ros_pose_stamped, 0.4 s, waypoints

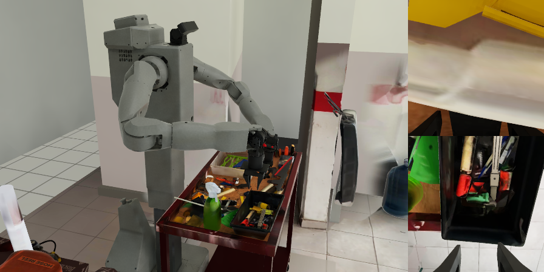R 567 -381 219, -2 3 -100, 100 3 -2, 31. L 519 160 13, -12 -3 -99, -16 99 -1, 55. Base. Head 0 58. Camera 811 -1667 903, -31 89 -34, 94 33 0
right_pose: {position: {x: 0.5671, y: -0.3808, z: 0.2191}, orientation: {x: -0.698, y: -0.716, z: -0.005, w: 0.018}}
right_gripper: {position: 0.0311}
left_pose: {position: {x: 0.5190, y: 0.1598, z: 0.0127}, orientation: {x: 0.081, y: -0.995, z: 0.010, w: 0.060}}
left_gripper: {position: 0.0555}
base: {forward: 0.0000, left: 0.0000, turn_left: 0.000}
head: {pan: 0.000, tilt: 1.009}

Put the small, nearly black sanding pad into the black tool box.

right_pose: {position: {x: 0.5665, y: -0.4069, z: 0.2457}, orientation: {x: -0.702, y: -0.712, z: -0.008, w: 0.009}}
right_gripper: {position: 0.0320}
left_pose: {position: {x: 0.5188, y: 0.1613, z: 0.0107}, orientation: {x: 0.084, y: -0.995, z: 0.010, w: 0.059}}
left_gripper: {position: 0.0558}
